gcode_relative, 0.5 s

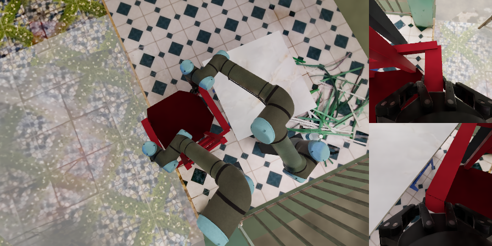R 635 178 2, -22 -23 -95, -57 82 -7, 46. L 315 592 -7, -25 -1 -97, -7 100 1, 49. Camera 349 422 1197, 9 -4 -99, -41 -91 0

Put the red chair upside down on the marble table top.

T1 G91 G1 X0.1 Y0.6 Z-4.5 A0.0 B0.0 C0.2 S5.5
T2 G91 G1 X-1.2 Y-1.0 Z-4.7 A0.1 B0.0 C0.5 S9.0
